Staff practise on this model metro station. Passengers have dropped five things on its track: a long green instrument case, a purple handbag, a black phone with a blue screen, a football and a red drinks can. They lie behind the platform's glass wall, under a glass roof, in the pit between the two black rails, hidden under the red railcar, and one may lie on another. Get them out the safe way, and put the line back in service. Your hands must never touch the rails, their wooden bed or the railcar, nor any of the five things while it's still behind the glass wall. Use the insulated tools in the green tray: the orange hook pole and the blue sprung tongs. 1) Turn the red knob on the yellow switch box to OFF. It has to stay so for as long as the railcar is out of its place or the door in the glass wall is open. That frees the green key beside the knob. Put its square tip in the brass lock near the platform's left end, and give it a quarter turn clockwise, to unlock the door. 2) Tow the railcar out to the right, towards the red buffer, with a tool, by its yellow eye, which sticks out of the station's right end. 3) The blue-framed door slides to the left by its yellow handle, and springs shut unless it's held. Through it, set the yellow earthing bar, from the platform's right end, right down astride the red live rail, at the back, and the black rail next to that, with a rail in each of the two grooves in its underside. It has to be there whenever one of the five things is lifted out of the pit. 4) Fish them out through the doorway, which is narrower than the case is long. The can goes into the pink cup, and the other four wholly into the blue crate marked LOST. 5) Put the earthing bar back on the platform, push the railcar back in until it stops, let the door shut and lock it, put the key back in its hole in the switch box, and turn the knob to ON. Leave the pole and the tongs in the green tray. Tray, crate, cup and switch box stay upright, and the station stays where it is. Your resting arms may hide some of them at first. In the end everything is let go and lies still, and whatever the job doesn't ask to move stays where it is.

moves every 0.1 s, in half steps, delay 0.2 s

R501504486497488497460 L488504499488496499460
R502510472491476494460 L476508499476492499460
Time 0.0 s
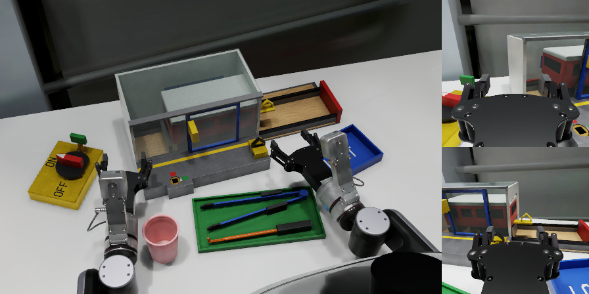C550 R533717436454502589411496454066e603705307 L451714422493495600400498493067e465708277

R508514465490470492472 L466502498470488497460
R507512461490466490491 L464504498468486495465
R509514461490464488500 L463496500470488495477
R509512461492464488500 L465498500469488493492
R508514463492466488500 L465496502469486493500
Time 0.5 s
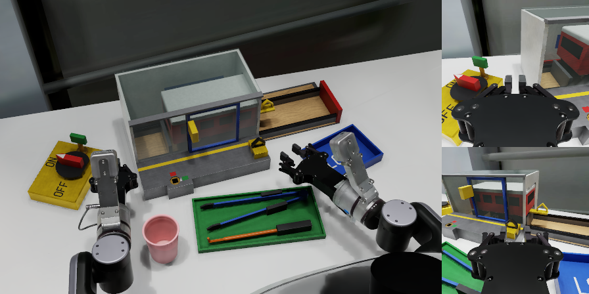C550 R532720427433513574426496433027e614702308 L445718422485522596401498485004e465708278

R506512464492466488500 L466496505469486493500
R506512464493466486500 L466496505471486492500
R508514465495466487500 L464496504472486490500
R506514462495464487500 L464502504470486489500
R506516464495466485500 L464500506470486487500
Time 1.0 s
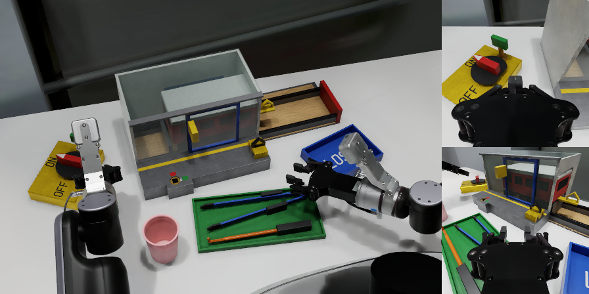C550 R534723416415526547451497413027e627696315 L436721421477552582404498474000e464707291

R505516466497466485500 L466502507470486487500e462468571
R506516464499464485500 L464502506470486487500e398450555
R508516465499464485500 L460504503469490491500
R505514466499466485500 L460508497469490491500e402438546
R504508482500480490500 L464504496479492495500e431452532
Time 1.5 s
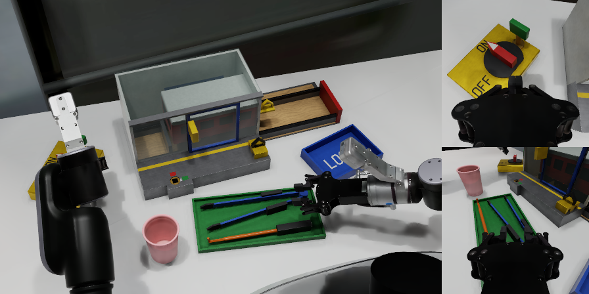C550 R535727406409538516482498402027e632690324 L429723421477574563407502463000e457701306

R503506486502484492500 L474498498490494500500e458470513
R502510480502480492500 L490498500
R504508482502482492500
R503506486501486494500
R503506488501488494500 Le467484493
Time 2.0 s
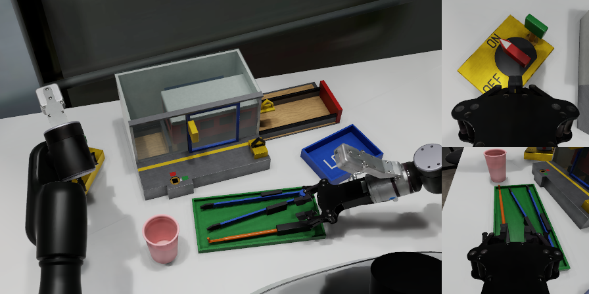C550 R535730399411546497503499400027e633687331 L425724421477582552409500459000e444693311

R503508488501488494500e509480523 Le459478491
R503506488501488494500e511478525 L489500495
R505508489501486494500
R502504490501490496500 L504502501
L504502499e469480493
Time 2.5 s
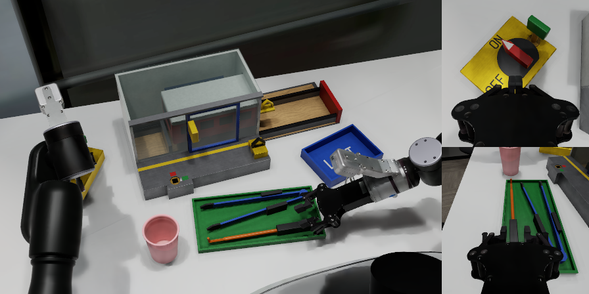C550 R536731396414550487514500401027e634683336 L424724421476582552409500459000e440690310

Re505492505 Le469482493
Re505492505 L490498498
hold
hold
hold
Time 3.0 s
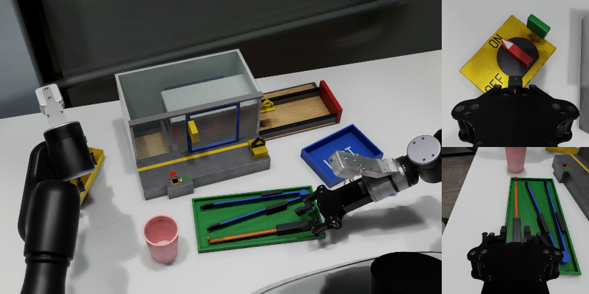C550 R536732395416552485517500401027e634682337 L424724421476582552409500459000e437689310

hold
hold
hold
hold
hold
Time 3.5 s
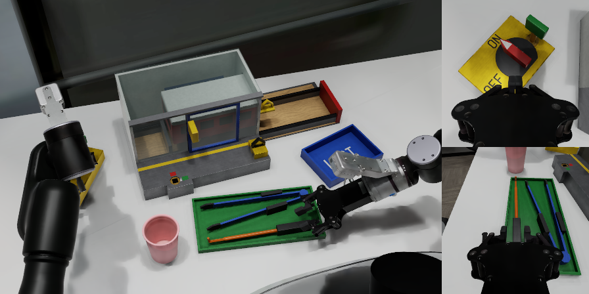C550 R536732395416552485517500401027e634682338 L424724421477582552409500459000e436688310

R487520503 L496514507
R476540507 L493528513
R481538504 L491534514
R491524504 L488532516e480478508
R497512503e501492513 L496518520e482476515
R498506502e506486512 L502504521
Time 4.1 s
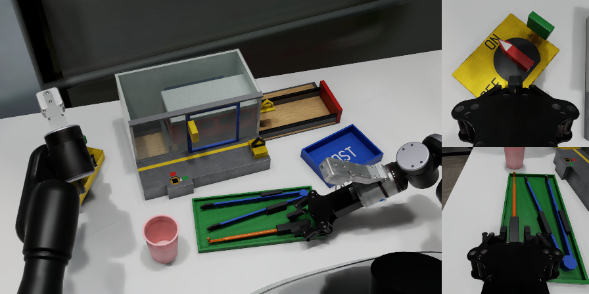C550 R533737396416551485517500402027e631684339 L423729424477582552409501459000e436687311

R502504500 L514498528
L520498529
L520498529
L522498530
L515498526e501482523
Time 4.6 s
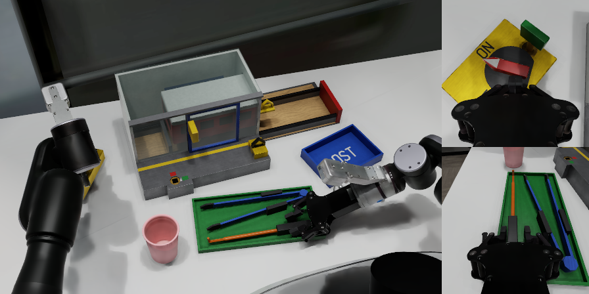C550 R532738396416551485517500402027e631683340 L424731429476582552409500458000e435683316

Re507488508 L505496524e496480520
Re508488510 L492496517
R502502498 L489496512
R500500500 L492498507
L495498503
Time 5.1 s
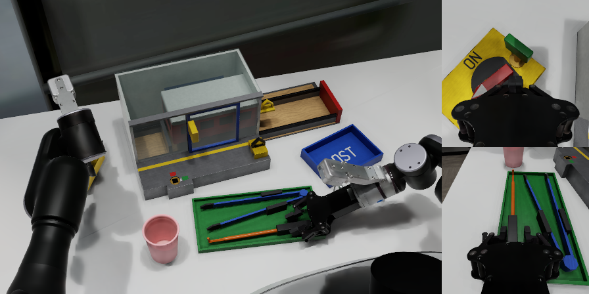C550 R532738396416552485517500401027e632682341 L426731435477582552409500459000e436680320

L503492495
L511486486
L510492490
L508492492e486494491
Re505490507 L505488489e482492490
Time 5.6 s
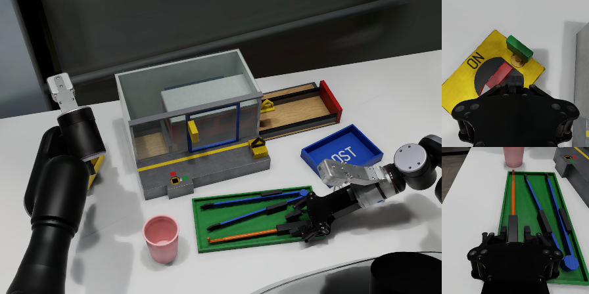C550 R532739396416552485517500402027e632682341 L426729434476582552409500458000e436680320

Re507488508 L500482490
L504486493
L504488493
L504490491
L504490491
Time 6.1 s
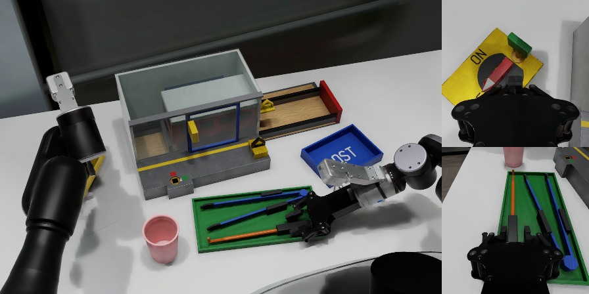C550 R532738396416552485517500401027e632680342 L427726431476582552409500458000e433679318

L503494495
Le492492498
Le492492498
hold
hold
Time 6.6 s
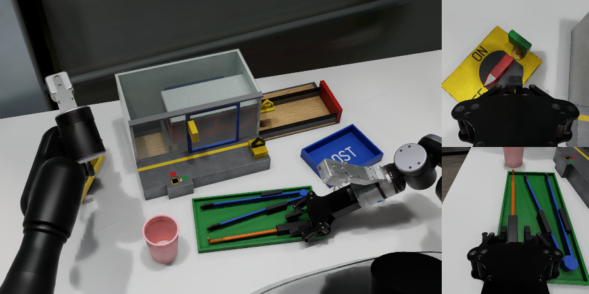C550 R532738396416552485517500402027e633680342 L427725430477582552409500458000e432679317

hold
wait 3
R500500500500500500473 L499494506502510500540
R500500500500500500473 L498488510502520502540
R500500500500500500485 L489484514503526503538
R500500500500500500486 L486486517503532503519
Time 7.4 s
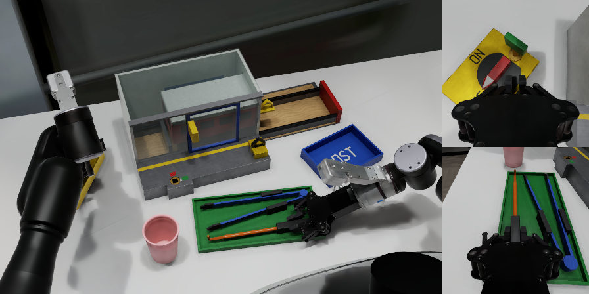C550 R532738396416551485517500401015e633680343 L428724431480582554407501464018e430677317

R500500500500500500486 L477492513503532503507
L475492513503532503500e460444495
R500486500 L475496513503534503500e467442501
R500472500 L470494514503534505500
R513462505501510496490 L474498515503532503500
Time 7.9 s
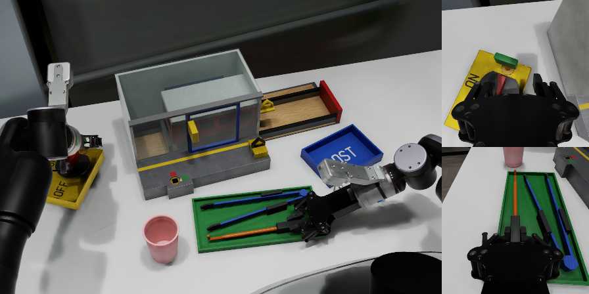C550 R533738396416552485517500401015e633680342 L427721435498579561400501494047e423668316

R528460510502522490490 L478500516504530501500
R537460508501528486490 L483506513502526500500
R536458504501530486490 L489506512502522502500
R534458505499530485490 L498514516502512502500
R529458507498530483490e537454482 L500520518
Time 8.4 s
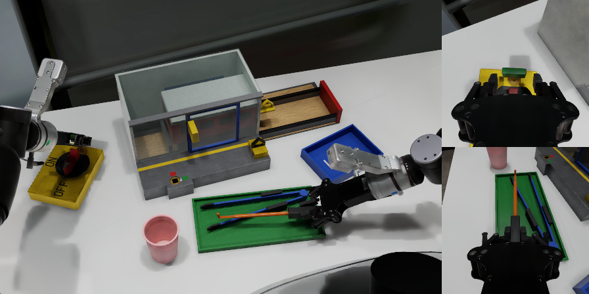C550 R539729399419558501499500400015e642673338 L423721439515577562403500523047e421659319

R524458512500530484490 L506524518
R522458511499530485490 L506524518
R520458513495530487490 L504516511
R515458516495530487490 L503506503
R511456523497530487490
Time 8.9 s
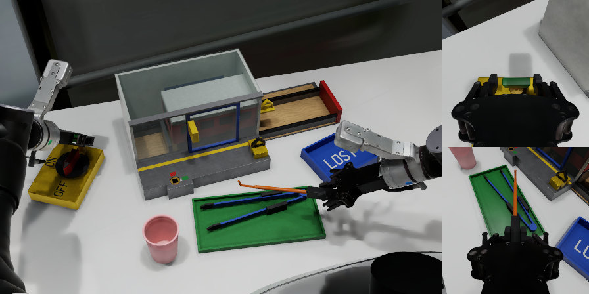C550 R547719403432570522469499405015e649664334 L423726444517576562403500526047e425659324

R507454524497530487490
R504456530494532488490
R497454532494530490490
R491458539492530490490e475472568
R493466548493530486490e476450581
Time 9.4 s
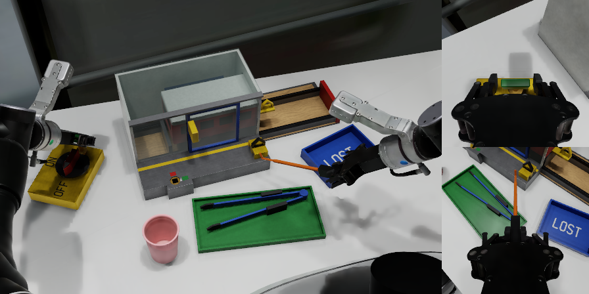C550 R551710409451580535442499419015e644669338 L423726444517576562403500526047e425659325

R489476559491534484490e454464586
R477478567491536486490e435476588
R479484547494522490490e456476560
R483488541495516493490e462472549
R483492541495518495490
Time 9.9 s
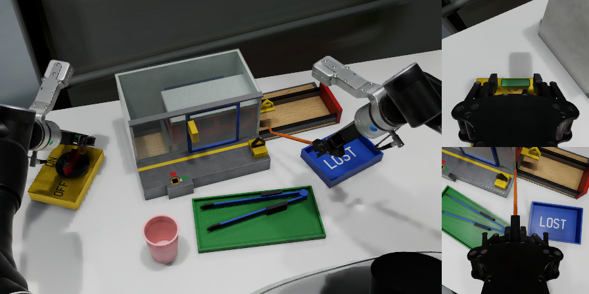C550 R548704420468587538422499437015e635664355 L423726444516576562403500526047e425659325

R480494536495516495490
R483494529497512497490e472466533
R488496524497510497490e484460527
R493496521497508497490
R492496517498506498490
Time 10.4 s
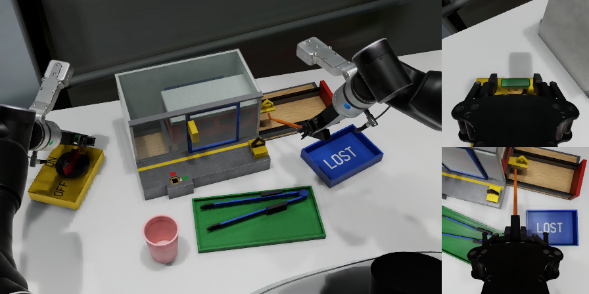C550 R544703429477590537414499449015e626657365 L423726444516576562403500526047e425659325

R493498515498506498490
R491498514498506500490e490464516
R491498512498506500490e494456517
R499494514
R498496508
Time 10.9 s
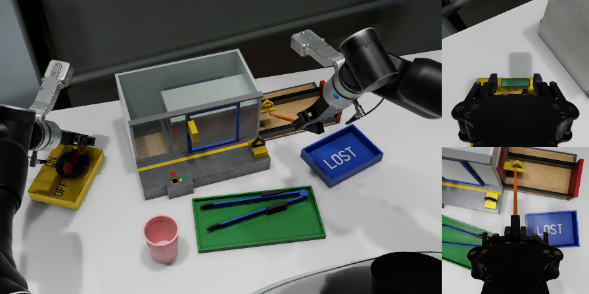C550 R542703432481591536411499455015e623652369 L423726444516576562403500526047e425659325

hold
hold
hold
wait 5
R494502509 L500500500500500500460
R488502518 L500500500500500500460
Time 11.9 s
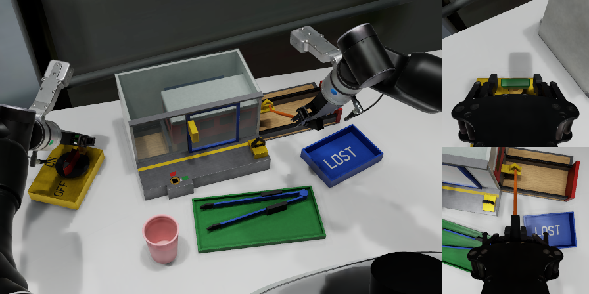C550 R542702434482591537410500455015e622649370 L423726444516576562403500526047e425659325

R487502520 L500500500500500500466
R491500521e487472511 L500500500500500500467
R507500516e501466506 L500500500500500500467
R526496514
R538500513 L500494500
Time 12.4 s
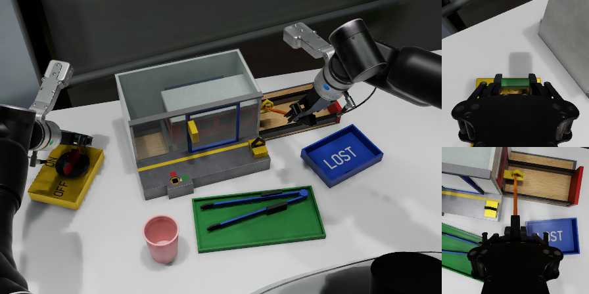C550 R539703438481591536411499455015e619647372 L423726444516577562403500526034e425659325

R542500513 L500486500
R559500519 L498476500
R569500522 L498472502
R551500518e525480487 L498478502
R551500518e525478487 L498476502
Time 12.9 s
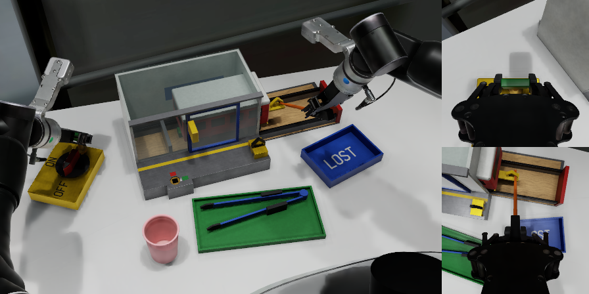C550 R549703441481591536411500454015e625645370 L424724443516577562404499526034e425658325

R563498520 L498468502
R554500516 L497472503
R554500516 L522472493502492498490
R560500517 L548472480502486498490
R550502515e517478489 L545478483503492497490
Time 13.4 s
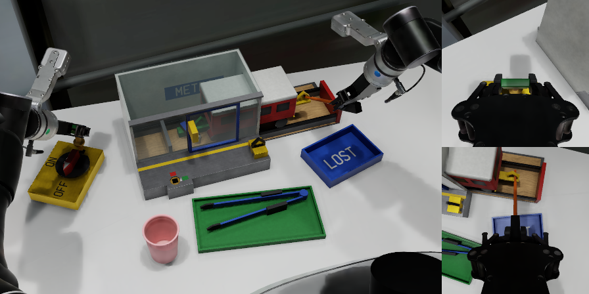C550 R562702445482591537411500455015e631641366 L424718443515577562403499525034e423657323

R544502514e514474491 L541488474502490498490
R548498515 L544492461502484498490
R557498519 L561494454505486497490
R550500515 L558498453502484498490
R536500512 L559500454502484498490
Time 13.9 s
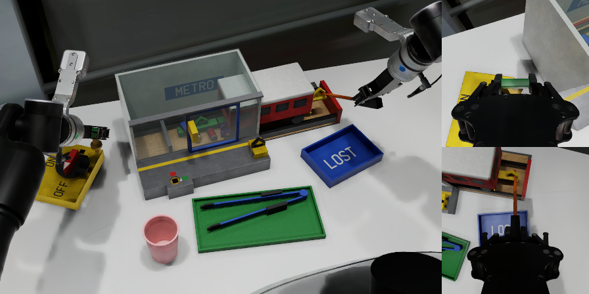C550 R574703449481591536411499454015e635638363 L435714436507575565401499512034e420663315

R527500508e505478497 L561500458502484498490
R523500507e505474497 L567502468500482498490
R523498507 L577502478500482498490
R521498507 L580500483499482496490
R510498502 L579504487499482496490e539528525
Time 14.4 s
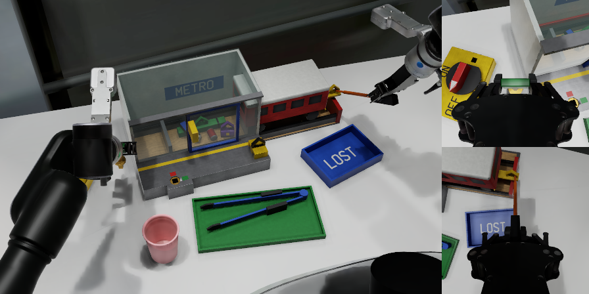C550 R581703451481591536411500455015e637635362 L449714426495575566400498494034e423675309

R501498496 L578504491498482498490e544524530
R495500493e500482500 L578508489496484499490
R502500480e513478489 L577512493498484498490
R516498467 L574522492498484498490
R505498448 L544516495498492498490
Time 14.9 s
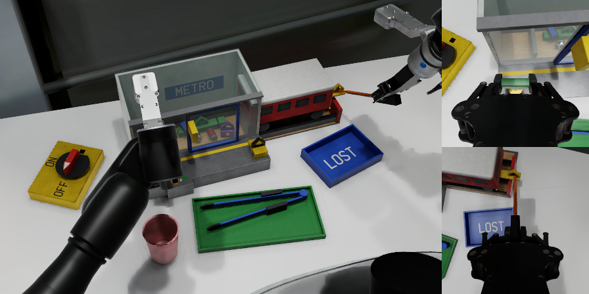C550 R582703450481591536410500455015e638633360 L467715423483576563403499476034e434682316

R490496434500496500490 L516508500
R482496441500494500490
R473496447502494500490 Le488486506
R461496444502494500490 Le486482507
R457496443500494502490 L493498503
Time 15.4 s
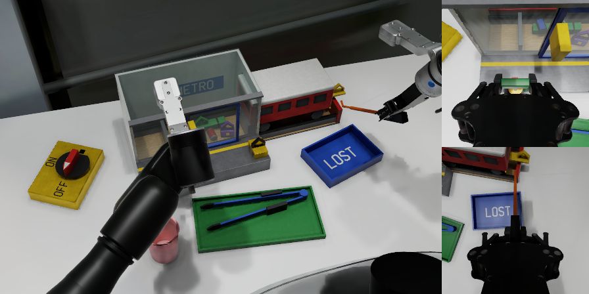C550 R582702437481591536411500454015e645632354 L475717422482577562404500471034e441685319

R452496450500494502490
R447496453502494500490
R441496452502494500490
R462498467 Le486480507
R461500471500494500490 Le484478509
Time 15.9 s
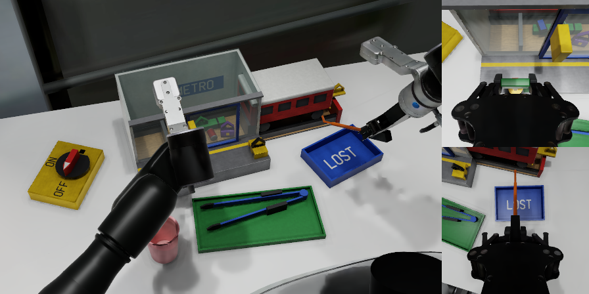C550 R570701424479591536413500450015e646631352 L475717422481576562404500471034e439684319

R449498464e484488519
R437498453500494500490e478488524
R463498471
R460504477500494500490
R450506477 Le486478509
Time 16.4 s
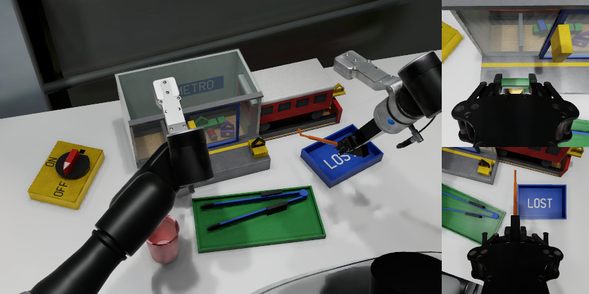C550 R558701415478591535415500447015e643630356 L475717422481576562404500471034e437681320

R447506472498494500490 Le484476509
R460508477 L496496501
R476506487
R481510494
R480512498
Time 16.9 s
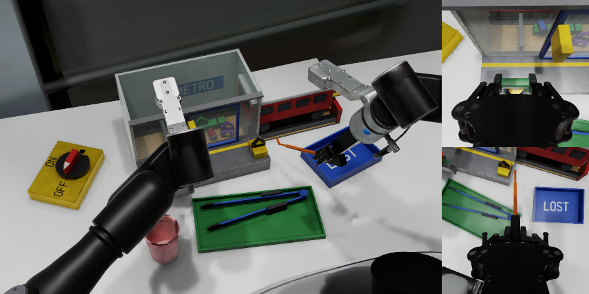C550 R547701410477591534417500444015e637629361 L474717422481576562404500471034e435679321

R482512500500498500490 Le486476509
R485510501 Le486474509
R488508499
R488508499
R487508501e490516510
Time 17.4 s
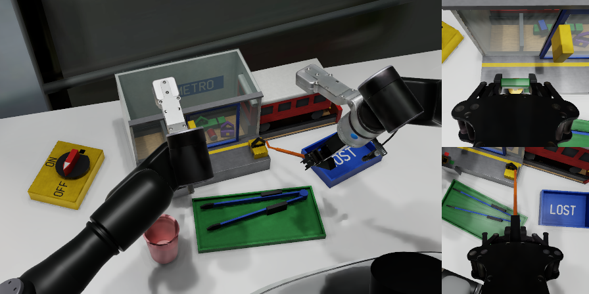C550 R543703410476591534418500443015e634630364 L474717422481576562404500471034e434676322

R490508500e490518508 Le488476510
R494506499 Le488478508
L496498501
hold
hold
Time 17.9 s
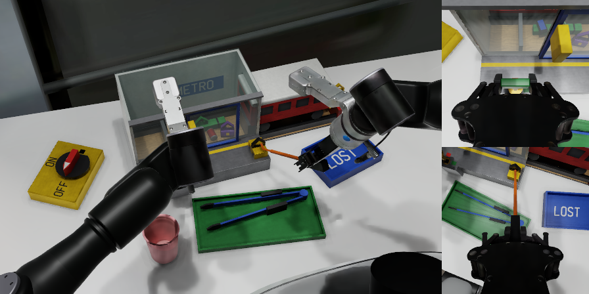C550 R540704410476591534418500443015e632632366 L475717422481576562404500471034e433674323

hold
hold
hold
hold
hold
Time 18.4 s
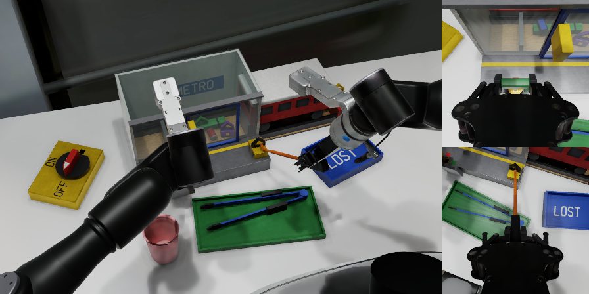C550 R540705410476591534418500443015e632632366 L475717422481577562404500471034e433673323

L502502502494500499490
L502504502488500497490
L499502504494498499490
L499502504e494480509
L500506502e490476508
L493504503
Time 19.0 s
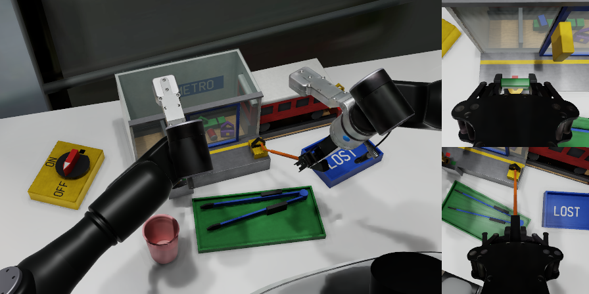C550 R540705410476591534418500443015e632632366 L475718422482580558404500471034e433672324

L494506501
L496508499
L496510501e493484505
L498514500e492480507
L498510500
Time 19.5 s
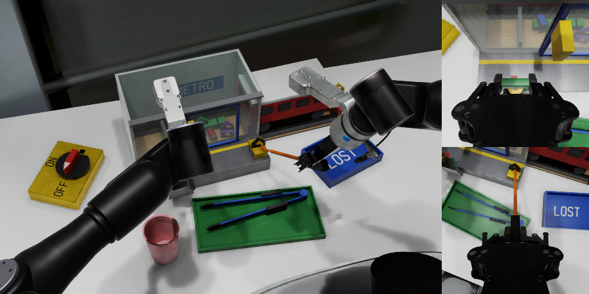C550 R540705410476591534418500443015e632632366 L475719422482579558404500471034e432669325

L500504498
hold
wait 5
L500510500
L500514500
L500518500
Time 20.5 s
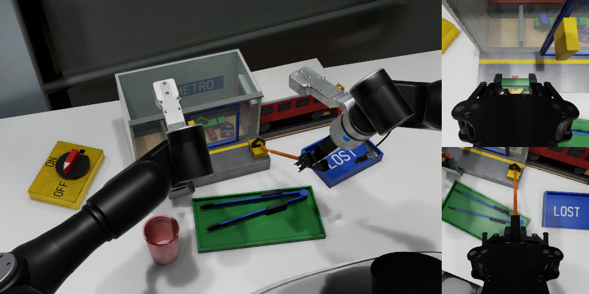C550 R540705410476591534418500443015e632632366 L475720422482579558404500470034e431667326

L500516500
L502512502e496484507
L502506502500516500490e480474498
L502500502500534500490
L502498502500538500490
